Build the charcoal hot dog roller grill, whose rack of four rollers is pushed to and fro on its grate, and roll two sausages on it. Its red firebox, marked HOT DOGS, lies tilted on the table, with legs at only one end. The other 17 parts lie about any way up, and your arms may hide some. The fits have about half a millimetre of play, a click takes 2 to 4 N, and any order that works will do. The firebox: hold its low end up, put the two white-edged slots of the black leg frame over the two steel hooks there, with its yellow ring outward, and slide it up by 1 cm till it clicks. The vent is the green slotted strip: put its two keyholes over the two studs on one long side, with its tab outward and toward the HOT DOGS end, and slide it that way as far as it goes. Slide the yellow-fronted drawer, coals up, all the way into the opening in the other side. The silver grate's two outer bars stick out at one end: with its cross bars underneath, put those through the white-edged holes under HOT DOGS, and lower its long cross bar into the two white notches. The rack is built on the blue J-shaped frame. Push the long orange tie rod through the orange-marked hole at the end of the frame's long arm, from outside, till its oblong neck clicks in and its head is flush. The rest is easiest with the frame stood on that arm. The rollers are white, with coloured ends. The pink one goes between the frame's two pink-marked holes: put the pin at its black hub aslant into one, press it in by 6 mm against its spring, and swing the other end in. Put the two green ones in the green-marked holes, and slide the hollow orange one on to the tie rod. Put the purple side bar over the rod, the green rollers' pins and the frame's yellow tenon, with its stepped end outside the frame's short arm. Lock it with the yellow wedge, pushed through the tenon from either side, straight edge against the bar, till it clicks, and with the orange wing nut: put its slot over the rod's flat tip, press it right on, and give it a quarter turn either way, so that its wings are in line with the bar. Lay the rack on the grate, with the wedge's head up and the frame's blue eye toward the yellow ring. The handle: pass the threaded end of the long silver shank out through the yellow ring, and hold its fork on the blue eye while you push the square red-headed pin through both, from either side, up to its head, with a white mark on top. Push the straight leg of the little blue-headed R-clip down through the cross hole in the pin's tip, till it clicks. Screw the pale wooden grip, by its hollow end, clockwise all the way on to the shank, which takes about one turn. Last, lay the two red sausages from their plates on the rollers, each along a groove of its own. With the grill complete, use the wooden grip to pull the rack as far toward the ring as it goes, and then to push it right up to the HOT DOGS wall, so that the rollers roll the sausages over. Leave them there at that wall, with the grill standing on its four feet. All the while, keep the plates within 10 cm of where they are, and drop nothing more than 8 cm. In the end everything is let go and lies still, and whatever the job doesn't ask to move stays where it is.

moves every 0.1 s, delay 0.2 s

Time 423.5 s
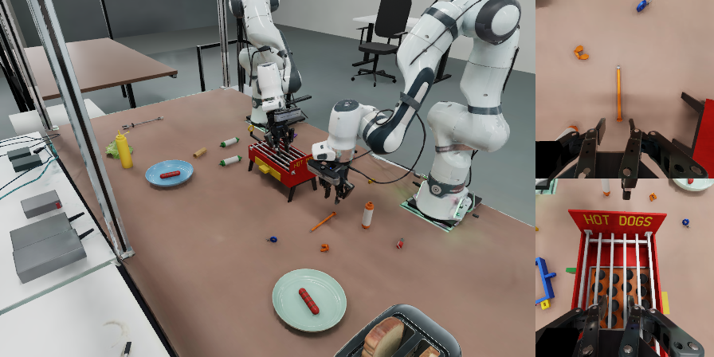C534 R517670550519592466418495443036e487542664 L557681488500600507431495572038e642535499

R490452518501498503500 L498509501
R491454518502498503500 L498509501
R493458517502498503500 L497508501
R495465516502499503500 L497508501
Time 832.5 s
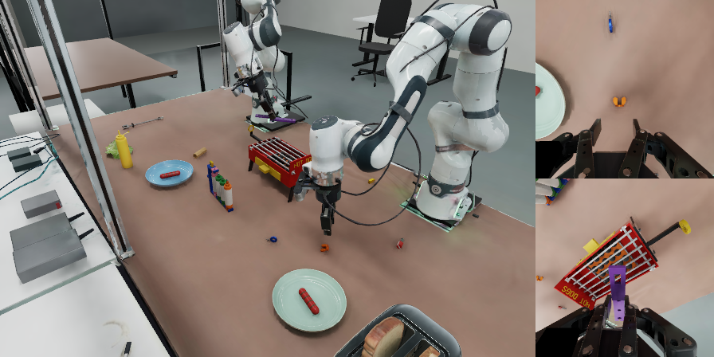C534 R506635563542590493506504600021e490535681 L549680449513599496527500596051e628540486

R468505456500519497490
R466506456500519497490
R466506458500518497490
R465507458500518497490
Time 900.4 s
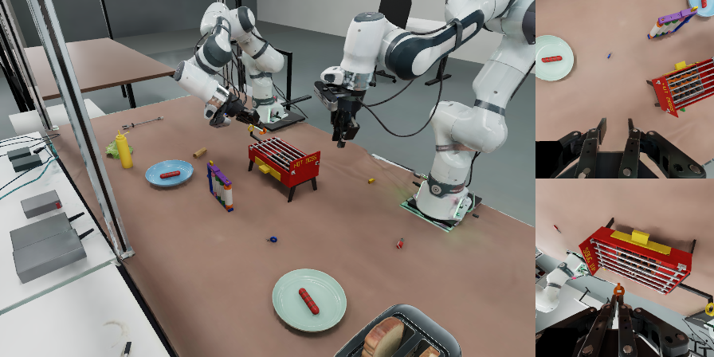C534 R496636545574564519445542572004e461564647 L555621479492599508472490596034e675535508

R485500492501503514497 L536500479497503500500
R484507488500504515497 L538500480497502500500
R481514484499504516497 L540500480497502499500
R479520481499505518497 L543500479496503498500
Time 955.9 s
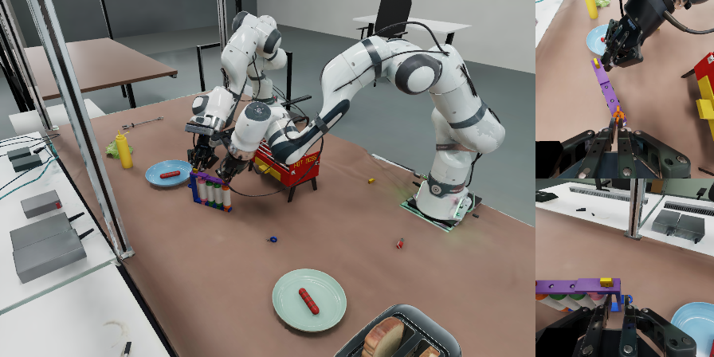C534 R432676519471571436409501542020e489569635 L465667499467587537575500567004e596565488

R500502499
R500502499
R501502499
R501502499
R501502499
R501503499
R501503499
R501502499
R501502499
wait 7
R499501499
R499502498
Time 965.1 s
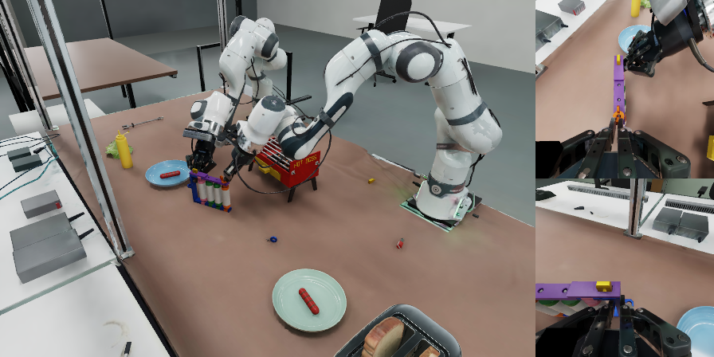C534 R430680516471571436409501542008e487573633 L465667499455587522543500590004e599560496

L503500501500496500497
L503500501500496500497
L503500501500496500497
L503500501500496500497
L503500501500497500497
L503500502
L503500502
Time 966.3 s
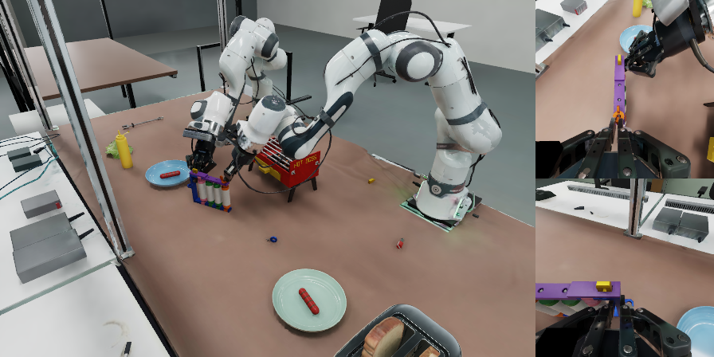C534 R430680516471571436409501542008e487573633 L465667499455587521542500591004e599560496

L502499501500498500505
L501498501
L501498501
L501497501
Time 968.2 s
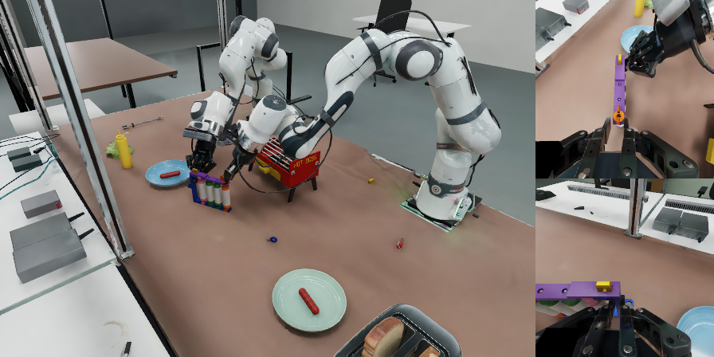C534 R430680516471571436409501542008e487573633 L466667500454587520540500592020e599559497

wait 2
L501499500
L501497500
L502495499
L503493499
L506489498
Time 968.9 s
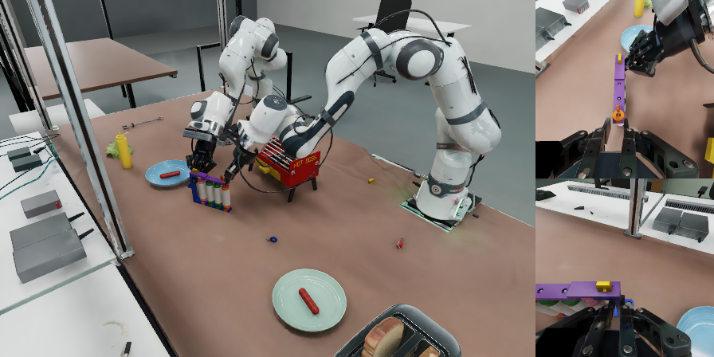C534 R430680516471571436409501542008e487573633 L466667500454587520540500592020e599559497

L509486497
L512481496
L515477495
L516476495
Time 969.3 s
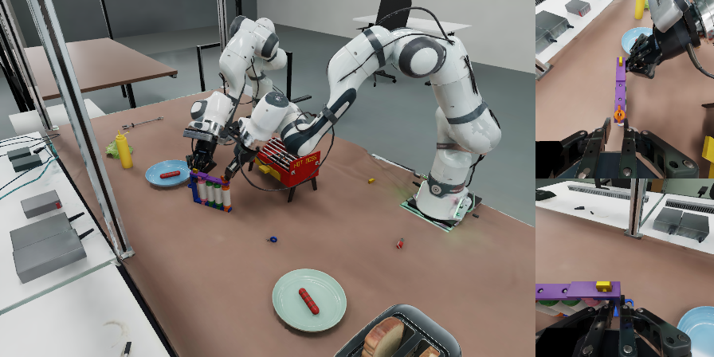C534 R430680516471571436409501542008e487573633 L467664499454586520540501592020e601557497

L517476495
L515481496
L513486497
L509493499
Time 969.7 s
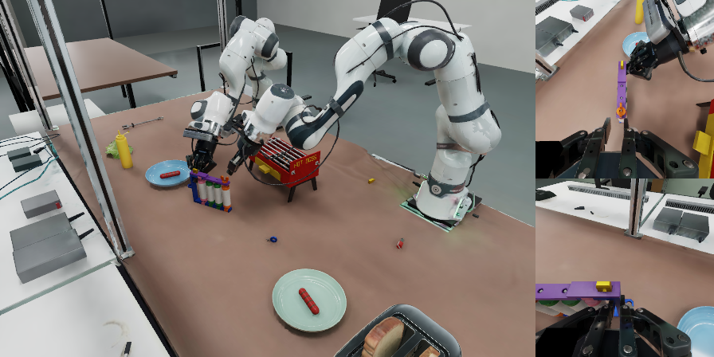C534 R430680516471571436409501542008e487573633 L470657497453586519539501592020e606553497

L506498499
L504501500
L503502500
L502501500
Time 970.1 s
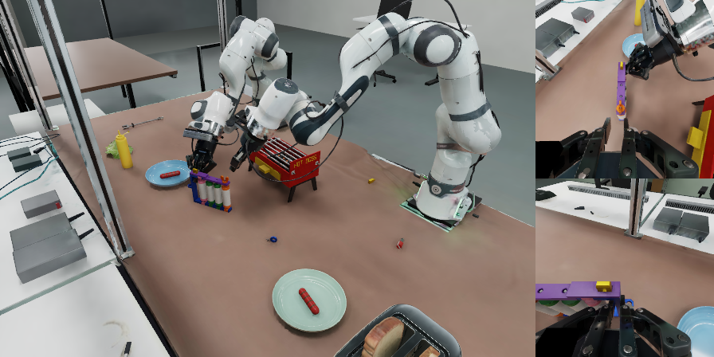C534 R430680516471571436409501542008e487573633 L472654497453586520539501592020e609550497

hold
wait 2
R499493501 L512494491501499497500
R499485501 L523488483501498495500
R499478501 L533483474501496494500
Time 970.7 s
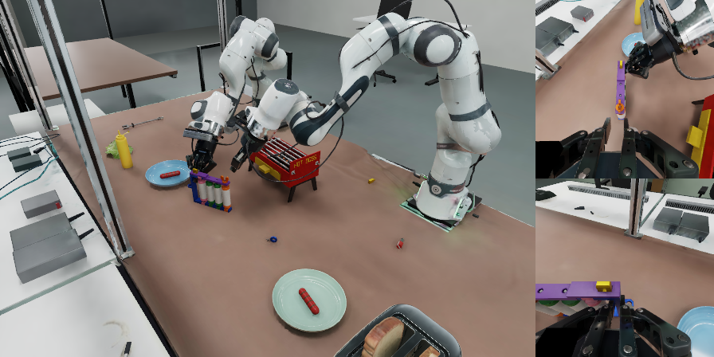C534 R430680516471571436409501542008e487573633 L473654497454586520539500592020e609550497

R499478501 L529485478500497495500
R497470501 L534485479499497495525
R494462501 L537486480499496494525
R492455501 L541487478499496493524
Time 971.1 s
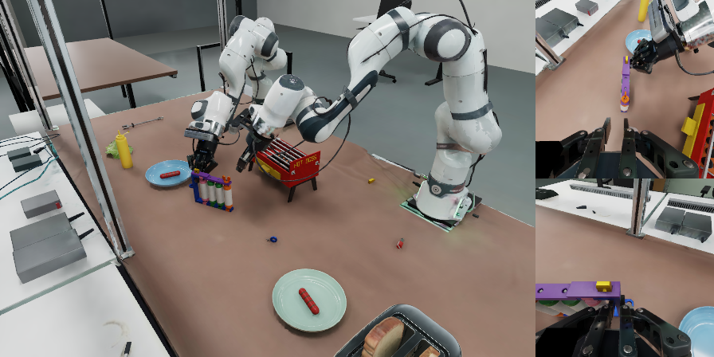C534 R432680516472572436409501541008e486572633 L479650491456588520536497593021e614547496

R491457501 L532490482499497495511
R490454501499503500492 L534490481499497495500
R490453502 L537490481499496495500
R490451502 L542490479498495494500
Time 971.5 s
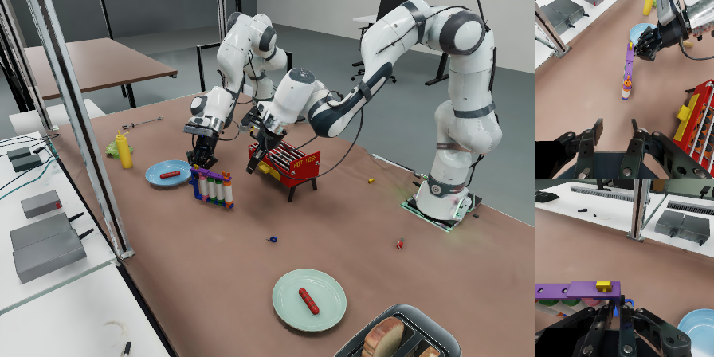C534 R432674515472572436409502541008e483568636 L489646485460590519531494595046e621542496

R491457503 L533491483498496495500
R491453503499501501492 L535490484498496495500
R491451504 L538490483498496495500
R491447503499502500492 L543491481498495494500
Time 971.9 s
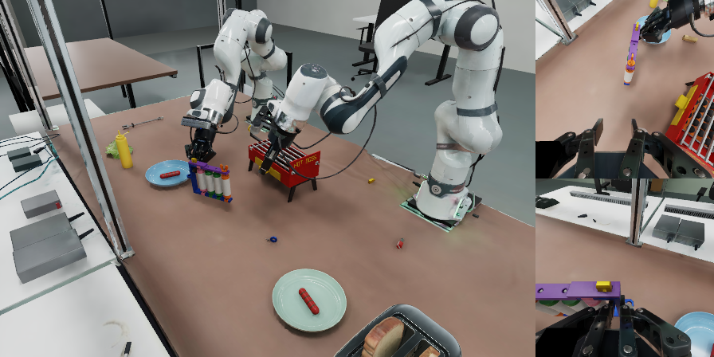C534 R431667514472572436410503543008e478563641 L499644480464592517526493596045e629539495

R491454504 L533492484498496495500
R491452505 L536492484498496495500
R492451506 L538492484498496495500
R493449505 L543493483498495494500
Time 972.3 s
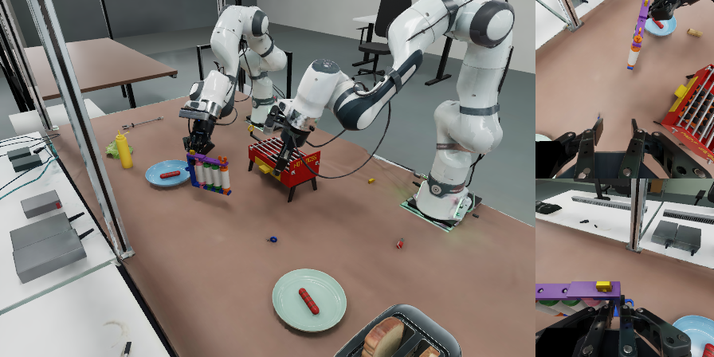C534 R431658513472572436410504543008e474558646 L509642476468594515520492598045e637536495

R494456505 L534493486498496496500
R494454507500501501492 L536493486498496496500
R494454508 L539493486498495495500
R494451509501501502492 L544494484497494494500
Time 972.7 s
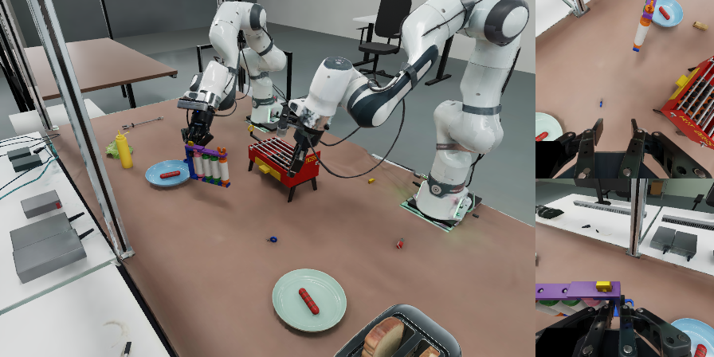C534 R431649513472571436410503543008e472554651 L520641472472595513515491598045e644534495

R493457508 L534494486497496496500
R492461510501503501492 L536493487497495496500
R490466512502505500492 L539494487497495495500
R489468514503506499492 L544495485497494494500
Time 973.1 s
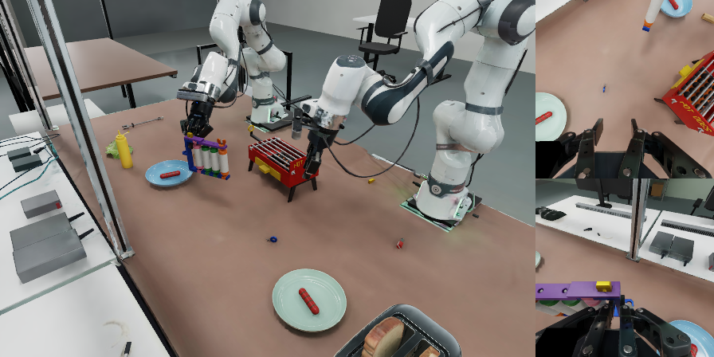C534 R431641514472572436409502542008e472551655 L531641468477597511508490599045e652533496

R489471512503505499492 L534495488497495496500
R488477515504506498492 L536495488497495496500
R486483517506508497492 L539496488496494496500
R484488520507510496492 L544497487496494495500
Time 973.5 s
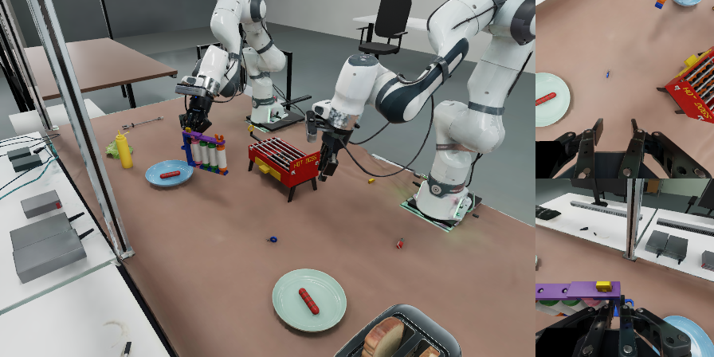C534 R430638516470574440411501545008e472549658 L543641466482598510502490600045e660533497

R486486516505508497492 L534496489496495496500
R487488517506509496492 L536496489496495496500
R488490519507511495492 L538496489496494496500
R487493521509512493492 L544498488496493495500
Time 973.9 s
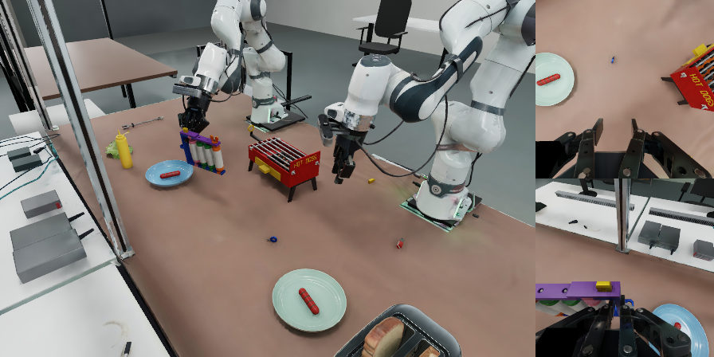C534 R427640520469579447414501552008e472548659 L554642463486599508495491599045e667533499

R489489515506509495492 L533496490496495497500
R492489516507509494492 L535496491495495497500
R494491519508510492492 L538497491495494496500
R495492520509511492492 L538498491495494495500
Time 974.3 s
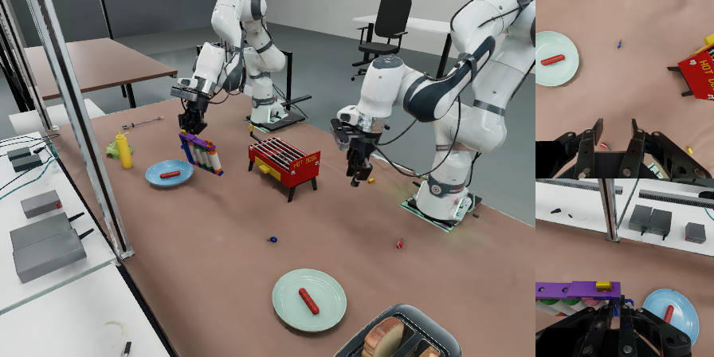C534 R426643526469585458420500560008e472548660 L565643462491599507488492599045e674534502

R500494524511512490492 L540499491495493495500
R504496528512513488492 L541499491494493495500
R513497532514513485492 L536499492494494496500
R518496534515513483492 L531498492494495497500
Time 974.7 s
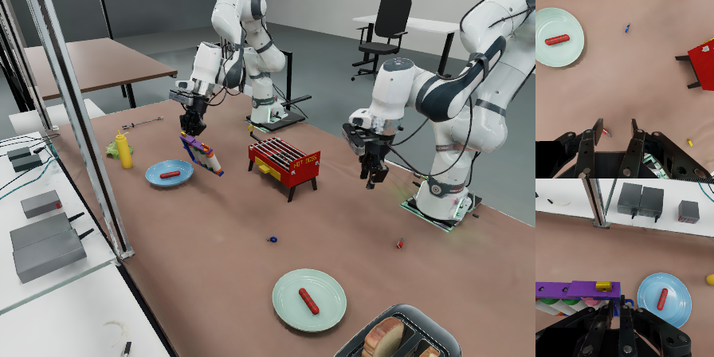C534 R426648533472591471427499568008e472548660 L577645461497600505481494598045e681536505

R525494534515512482492 L519495493495497499500
R529491532514511482492 L510493493495499500500
R522488522510507486492 L503492493496500500500
R526486520509506486492 L500492492496500500500
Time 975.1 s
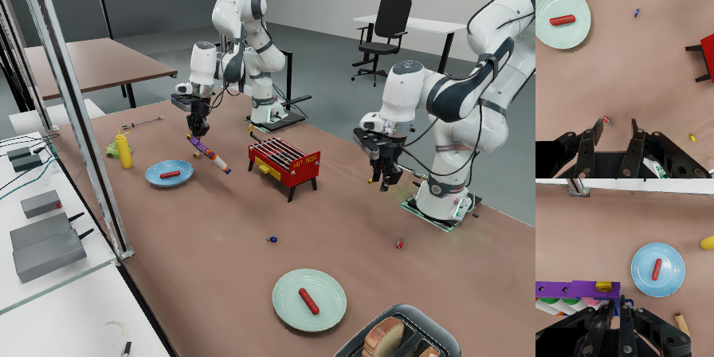C534 R432653544484598490436497577008e472548660 L586647460500600504475496597045e686538509

R530485521510506484492 L499492492496500500500
R526484517508505486492 L499492492496501500500
R530481518508504485492 L499492492496501500500
R533480518509504484492 L499492492496501500500
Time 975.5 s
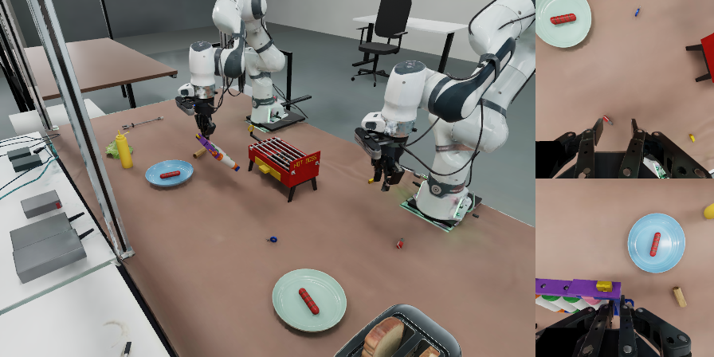C534 R441654551496600503441495581008e473547660 L586647461500600504475496597045e687538509

R529480515507503485492 L499492492496501500500
R532477515507503484492 L499492492496501500500
R536475515508502483492 L499492492496501500500
R531476513507502485492 L498492493496500500500
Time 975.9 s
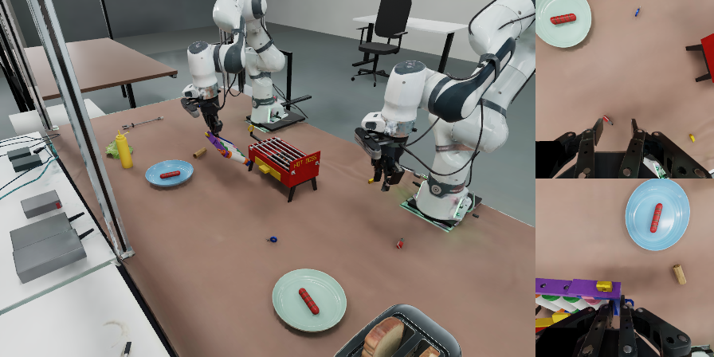C534 R450653558508599513444494583008e473547660 L586647461500600504475496597045e687538509

R533473513507501484492 L498492494
R537472513507501483492 L498494496
R531473511505501484492 L498496497
R534471511506500484492 L498497498
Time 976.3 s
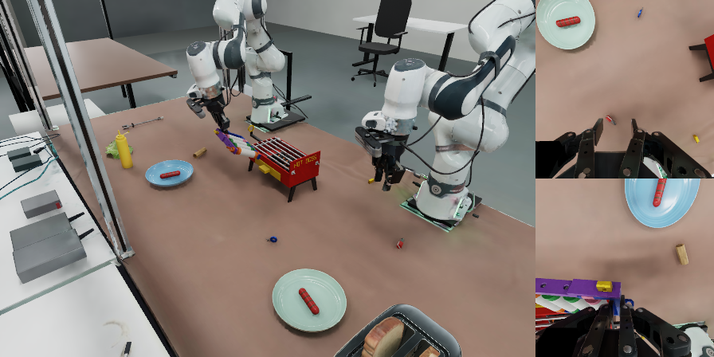C534 R459651563520596521446493584008e473547660 L587646459500600501475499597045e688539510

R536468512506500482492 L498497498
R531469510505499484492 L498497498
R533466510505499483492 L498497498
R535464511505499482492 L498497498
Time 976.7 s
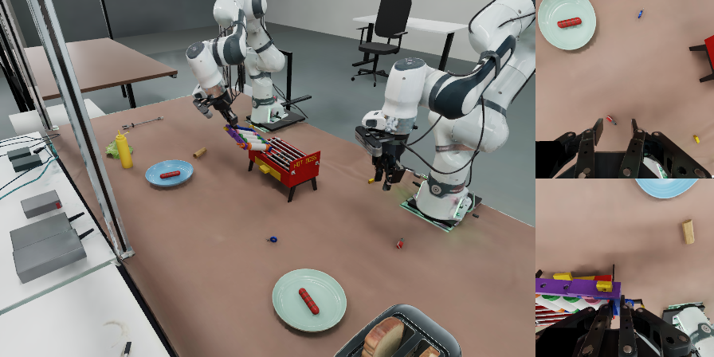C534 R469648568532591528446493584008e473547660 L587646459500600500475500597045e688539511

R530466509504499484492 L498497498
R532463509505498483492 L498497498
R534459511505497481492 L498498498
R527464507504498484492
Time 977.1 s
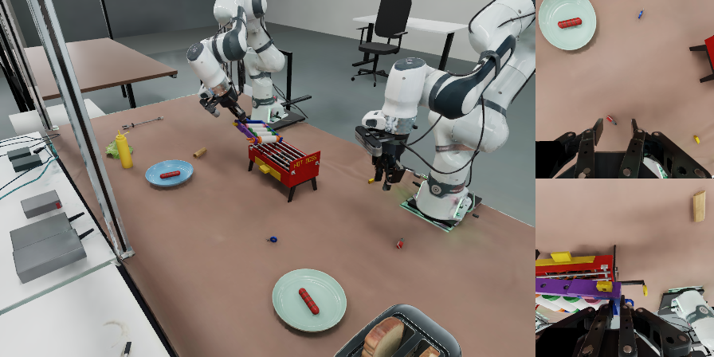C534 R478643572542584534445494583008e473547660 L586645459499600500475500597045e688539511

R525468505503498484492
R523472505503498485492
R521485504502498485492
R517497502501498487492
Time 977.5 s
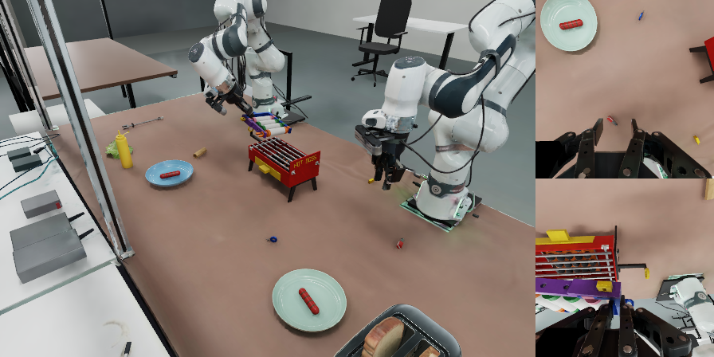C534 R485638576549578539443494582008e473547660 L586645459499600500475500597045e688539511

R512513499500499489492
R509523499500499490492
R507519498499500491492
R506517498498500492492
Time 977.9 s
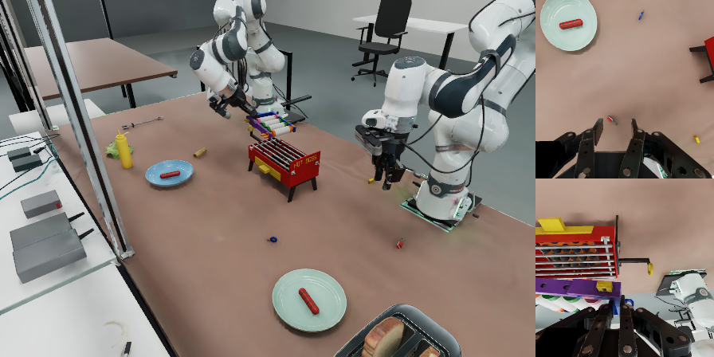C534 R489641577553574542442495581008e472549658 L586645459499600500475500597045e688539511

R504512498498500494492
R503508498497500494492
R503505498498499495492
R502503499498499495492
